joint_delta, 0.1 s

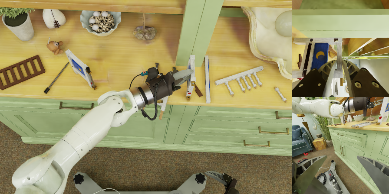R joints -125 -7 47 -97 55 -52 20, 222 -215 -12, 55 78 -29, 78 -61 -16, 78. L joints 49 -76 -27 -58 -128 23 -17, 568 -178 134, 46 -89 -1, 0 -1 100, 12. Camera 85 -26 1048, 40 0 -92, 0 -100 0

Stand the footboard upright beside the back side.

L499493503517504506489488
